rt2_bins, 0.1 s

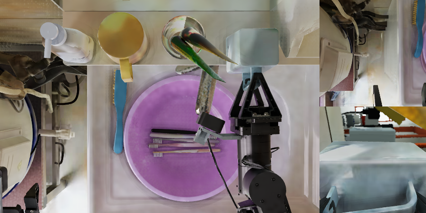R 473 -148 356, 100 2 1, -1 -3 100, 71. L 278 294 315, 48 -1 -88, 0 -100 1, 98. Camera 439 0 1137, -1 2 -100, -1 -100 -2

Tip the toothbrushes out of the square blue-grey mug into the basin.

0 130 128 125 128 129 128 98 128 128 128 128 128 128 0
